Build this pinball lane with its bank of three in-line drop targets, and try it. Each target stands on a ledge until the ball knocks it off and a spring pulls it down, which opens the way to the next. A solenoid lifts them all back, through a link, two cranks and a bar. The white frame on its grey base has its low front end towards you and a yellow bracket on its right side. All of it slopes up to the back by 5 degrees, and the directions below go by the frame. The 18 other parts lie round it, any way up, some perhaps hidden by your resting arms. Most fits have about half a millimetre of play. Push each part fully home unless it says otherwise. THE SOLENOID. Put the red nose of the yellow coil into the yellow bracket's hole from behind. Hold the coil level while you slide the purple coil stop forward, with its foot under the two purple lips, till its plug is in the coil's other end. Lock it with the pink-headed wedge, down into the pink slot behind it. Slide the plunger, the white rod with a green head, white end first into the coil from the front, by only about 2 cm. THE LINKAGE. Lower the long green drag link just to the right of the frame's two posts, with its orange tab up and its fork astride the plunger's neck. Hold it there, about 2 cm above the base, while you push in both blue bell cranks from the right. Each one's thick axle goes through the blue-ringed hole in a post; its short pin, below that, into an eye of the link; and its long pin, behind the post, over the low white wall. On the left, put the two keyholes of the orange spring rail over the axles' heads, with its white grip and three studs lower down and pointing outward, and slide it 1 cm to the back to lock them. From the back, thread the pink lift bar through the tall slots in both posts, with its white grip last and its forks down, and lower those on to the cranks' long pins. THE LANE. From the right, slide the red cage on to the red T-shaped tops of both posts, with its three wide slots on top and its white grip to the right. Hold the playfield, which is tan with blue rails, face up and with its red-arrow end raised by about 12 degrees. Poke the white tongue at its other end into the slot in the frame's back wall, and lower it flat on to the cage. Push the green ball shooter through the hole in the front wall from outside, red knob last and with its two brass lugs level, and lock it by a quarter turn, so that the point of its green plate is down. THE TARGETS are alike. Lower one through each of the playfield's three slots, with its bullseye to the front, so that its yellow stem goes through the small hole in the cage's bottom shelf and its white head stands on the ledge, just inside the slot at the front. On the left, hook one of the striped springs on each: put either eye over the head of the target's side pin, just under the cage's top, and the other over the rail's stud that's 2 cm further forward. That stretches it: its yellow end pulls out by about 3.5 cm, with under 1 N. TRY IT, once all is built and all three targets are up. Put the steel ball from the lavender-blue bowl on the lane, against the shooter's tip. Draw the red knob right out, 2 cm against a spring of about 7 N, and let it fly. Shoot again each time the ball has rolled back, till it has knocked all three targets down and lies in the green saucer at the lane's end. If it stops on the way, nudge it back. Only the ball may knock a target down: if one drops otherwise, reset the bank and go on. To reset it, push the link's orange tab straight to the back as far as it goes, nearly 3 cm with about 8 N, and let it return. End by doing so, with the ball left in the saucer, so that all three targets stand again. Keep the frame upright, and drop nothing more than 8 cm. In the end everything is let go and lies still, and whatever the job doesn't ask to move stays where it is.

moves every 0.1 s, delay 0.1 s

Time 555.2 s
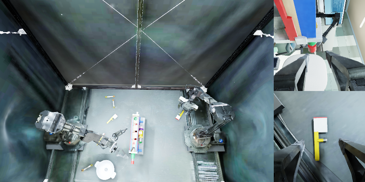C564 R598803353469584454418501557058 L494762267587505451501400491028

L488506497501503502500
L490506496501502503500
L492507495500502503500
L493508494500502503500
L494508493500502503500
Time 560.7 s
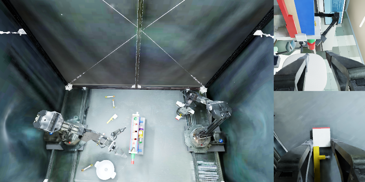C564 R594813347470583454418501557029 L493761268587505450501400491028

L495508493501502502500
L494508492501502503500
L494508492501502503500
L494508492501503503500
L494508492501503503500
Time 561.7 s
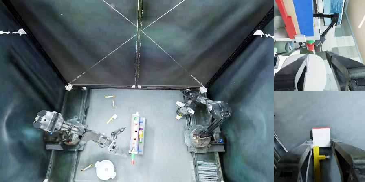C564 R594813347470583454418501557029 L493761268587505451501400492028

L494509492501503503500
L494509492501503503500
L495509493501502503500
L495509493501502503500
L495509493501502503500
R500493500 L489498490501504503500
R500487500 L483488487500505504500
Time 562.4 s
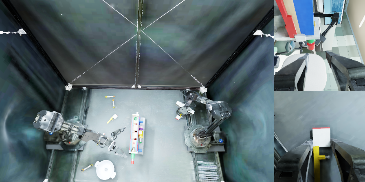C564 R594813347469583454418501557029 L493761268587505450501400492028

R499476501 L475474485501505504500
R497469503500500500490 L470466486502505503500
R484465501498502502490 L468462483499507504500
R471463497496504503490 L470461482497508506500
R465465494495504504490 L478469482496508507500
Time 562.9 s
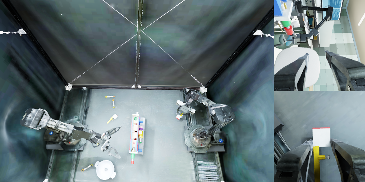C564 R591803345468581451419503558029 L483746265584507446506400496028

R464467493494503505490 L485477483497507507500
R467471493494504505490 L490485484497507507500
R468470491494503505490 L493489484497506508500
R469469490494502505490 L494492485497506509500
R470469490494502505490 L495492486498506510500
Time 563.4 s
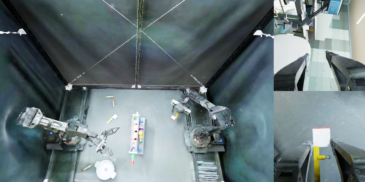C564 R577791339461573443421506561029 L478736261578510439517402505028

R471469487494502505490 L497495488498505511500
R471467486494501505490 L499497489499504511500
R472467486494500505490 L500499491499503511500
R472467485493500505490 L502501493499501512500
R473467485492500505490 L504504495500500514500
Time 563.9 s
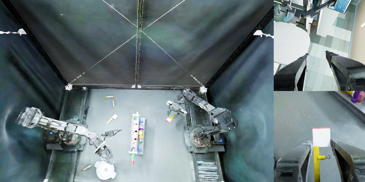C564 R565778330457562435421510561029 L475733257572520433536408511028

R473467485493500506490 L506506497500499514500
R472466485493499506490 L507507499501498513500
R471466484493498506490 L508508501501497513500
R472466485492498505490 L509508502502496513500
R471467485492499506490 L510508504502494513500
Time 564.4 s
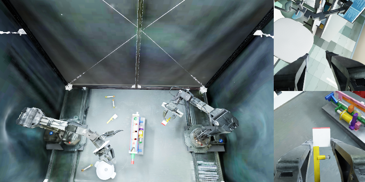C564 R554766321455550426419513558029 L477735258568534435555418515028

R469467486492499506490 L511508506502493513500
R470469486491499505490 L511507507502493511500
R468470487491499505490 L512506509502492510500
R466470488491499506490 L513505510501490510500
R465471488491499506490 L513504511501490510500
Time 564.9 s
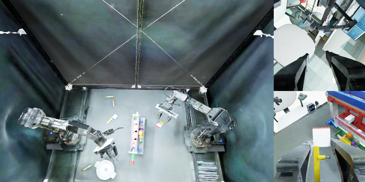C564 R543756314454538419418516554029 L479737262567546442567429521028

R463473488491500505490 L513504512502489508500
R462474489491500505490 L514503514502488508500
R462476490491501505490 L514502513501488507500
R462476490491501505490 L516501516501487506500
R461475489490501505490 L517500519501485506500
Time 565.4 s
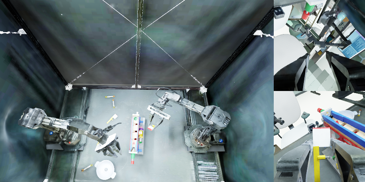C564 R528747308453523414416520551029 L483738268569557455572439534028

R468479491492501504490 L515500514501488504500
R470479489493500504490 L516498517501486503500
R470478489492500504490 L518496521500483504500
R473479489492500504490 L519493525500480503500
R477481490493500503490 L519491527500479501500
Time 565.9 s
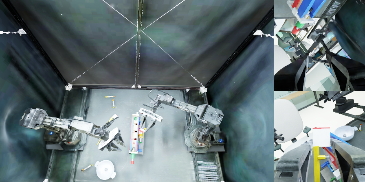C564 R515741302453510412415524548029 L488737278573563472566446552028

R485484495497501503490 L519488527500479499500
R492487499499501503490 L519487526500481498500
R496490502 L514491516501488498500
R497491503 L513491513500490497500
R497491503 L512491510499490497500
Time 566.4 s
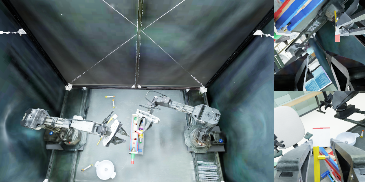C564 R511739299453505412415526546029 L493733290577564493549448570028

R497490502 L512490510499491497500
R497490503 L510493504501495497500
R497490502 L509494503500496497500
R497491502 L508495502500496497500
R497491502 L508493502500496497500
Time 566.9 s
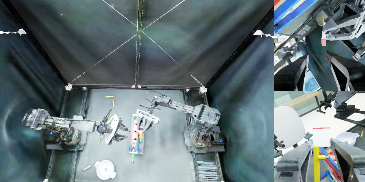C564 R511738299453505412415526546029 L496730296578562503538448576028

R498493501 L508494501500497497500
R498494501 L508496498500498498500
R499494501 L507495498500498497500
R499495502 L508495499500498497500
R500495501 L508494499499498497500
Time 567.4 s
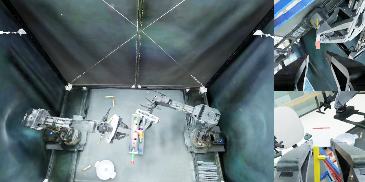C564 R511738300453505412415525547029 L496728298579561507533448578028

R500495501 L507495497
R500495501 L507497496
R500495501 L506498494
R500495501 L506498494
R500496501 L506498493
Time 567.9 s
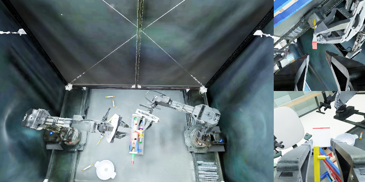C564 R511737300453505412415525547029 L497728299579560509531448580028

R500497501 L506498493
R500498501 L506498493
R500498501 L506498493
L506498493
L504499494
R501498500 L504499494
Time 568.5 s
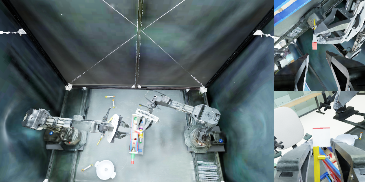C564 R510737300453505412415525547029 L498727299579560509531448580028

L503499494
L503499494
L504500494
L503499494
L503499494
L503499494
L503499494
L503499494
L503499494
L511504494500501498515
L519508495500500497515
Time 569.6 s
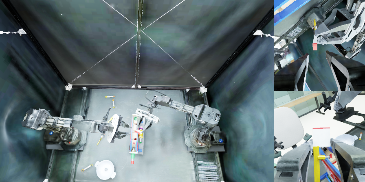C564 R511736300453504412415524547029 L498727299580560509530448580031

L517507494500501497509
L516507495
L515507496
L513507497
L512505497
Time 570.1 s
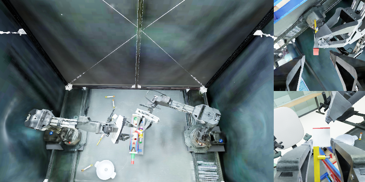C564 R511736300453504412415524547029 L504731299580559509530448580042

L511503497
L511503496
L509502496
L509502496
L509501497
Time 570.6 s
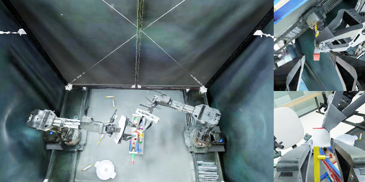C564 R511736300453504412415524547029 L507733299580559509530448580042

L509502496
L507500496
L505498496
L503497495
L503498495
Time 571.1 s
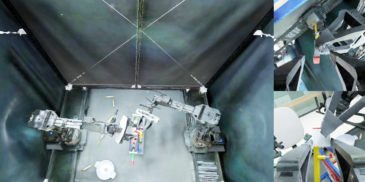C564 R511736300453504412415524547029 L508735299580559509530448580042

L503498495
L503498495
L503498495
L503498495
L503498496
L501499497
L501499497
L500500497
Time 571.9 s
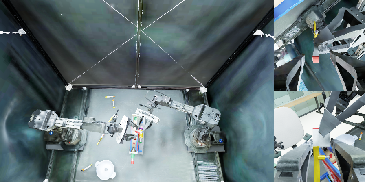C564 R511736300453504412415524547029 L509734299581558509529447580042

L500500497
L500500497
L500500497
L500499497
L500500497
L500500497
L500500497
L500499498
L500500497
L500500497
L500500497
L500500497
L500499497
L500500498
hold
L500500499500500499460
L500500499500500499460
L500500500500500500472
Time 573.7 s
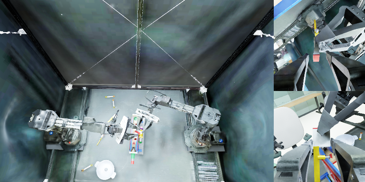C564 R511736300453504412415524547029 L509734298582557508529447580019

L499502501500499500491
L499502502500499501492
L499502502500499501492
L499503502
L499502502
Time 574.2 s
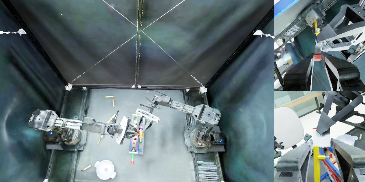C564 R511736300453504412415524547029 L509734298582557509529447579009

L499502502
L499502502
L499502502
L500501502
L499502502
L499502502
L499502502
L499502502
L499502502
L500502502
L500502501
hold
hold
R500500500500500500514
R499500500500500500512
R499500500500500500510
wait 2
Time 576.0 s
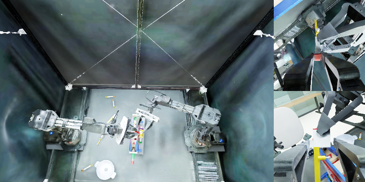C564 R511736300453505412415524547040 L509734298581558509529447580009

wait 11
R506498510
R511498519
R516497526502500499500
R518496531504500497500
R516493515509500493500
R513489499514500490500
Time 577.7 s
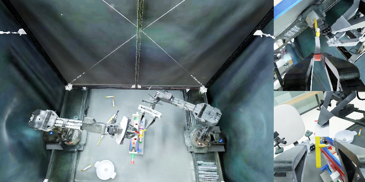C564 R515736307454508412415526546040 L509734298581558509529447580009

R511484488518502489500
R510482485520503489500
R510480487521506491500
R509478491521508492500
R509476493521510494500
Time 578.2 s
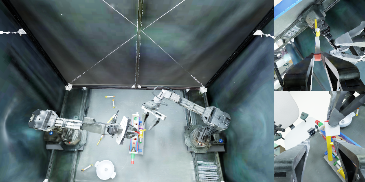C564 R520731303454538420423528557040 L509734298581558509529447580009

R509476496521511495500
R509480494520511495500 L500497505498497502492
R508482494520512494500 L501494511496494504492
R507488493520511493500 L501490519493490507492
R505492493521511493500 L500486523490487509492
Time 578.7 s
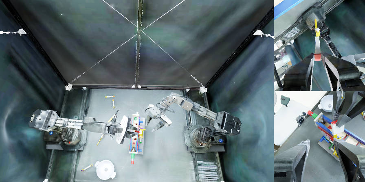C564 R524724301449565443436517575040 L509733300579561510528450582009

R503497493521510493500 L497486524488486510492
R501500492521509493500 L495487522488487511492
R498503491521508493500 L493493521487487512492
R496506490522507493500 L491499519486487512492
R493510488522507494500 L491503515487488511492
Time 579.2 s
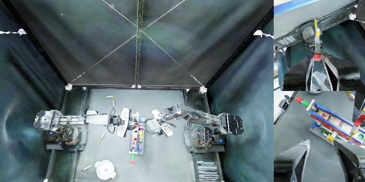C564 R526724296453584472449500586040 L508729309565575513518469593009

R490512487523507494500 L491507513488489511492
R488510485523506496500 L492507510490491509492
R488509483524506498500 L493506508491493507492
R488505482524507501500 L494504507493494505492
R487502481524507504500 L495503505494495505492
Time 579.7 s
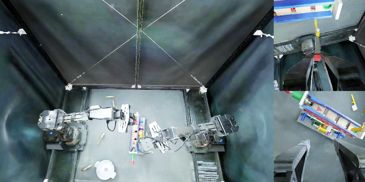C564 R523730287460591509457472586040 L505732314552585508508486599009

R486498481523507507500 L497501503496497503492
R487496482522507510500 L498500502498498501492
R487494484522506512500
R486494485521506513500 L499498501
R485495490521506514500 L499498501
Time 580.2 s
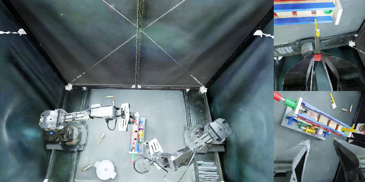C564 R518731279453580538468445577040 L504733314549587507507488599009

R484497494521506514500 L499498501
R482505510521506511500 L499498501
R481515523522507507500 L499498501
R483520531520506504500 L499498501
R486518532516505502500 L499498501
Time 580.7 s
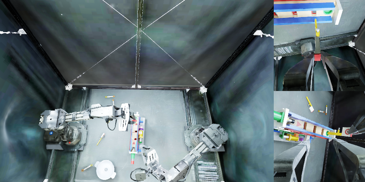C564 R511735281448557564483420557040 L504733314549587507506489599009

R489513530512504501500 L499498501
R491511525510503501500 L499498500
R493508521508503501500 L499498501
R494507518507502501500 L499498501
R496505515506502501500 L499498501
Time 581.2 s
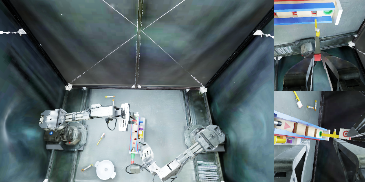C564 R508740290451549572484413547040 L504733314549587507506489599009

R496504514505502501500 L499498500
R496503513505502501500
R497502513505501502500
R497502513504501502500 L499498500
R497502512504501501500 L499498500
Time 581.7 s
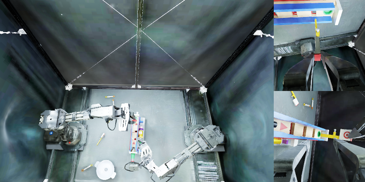C564 R507743292452546575483412544040 L504733314549587507506489599009

R497501512504502501500
R498500510504501501500
R498499507503501502500
R499498507
R499498506
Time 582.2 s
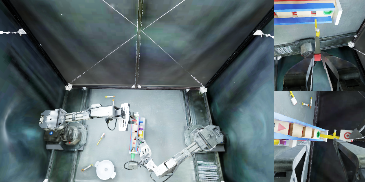C564 R507743294452544576483411542040 L504733314549587507506489599009

R499498506
R499498506
R499498506
R499498506
R499498505
R500498503
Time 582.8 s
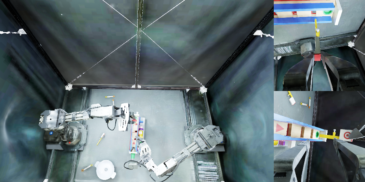C564 R506743295452543577485410541040 L504732314549587507506489599009

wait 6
R500498501
hold
hold
hold
L501503501
L501507501
L501509501500501500492
L500513501
L500514501500502500492
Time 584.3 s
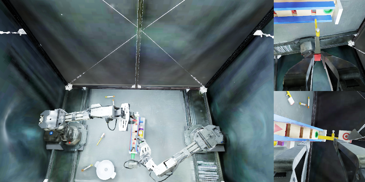C564 R506743295452542577485410540040 L505733314551586507505489599009

L500514501
L499512501
L498511501
L498512501
L498511501
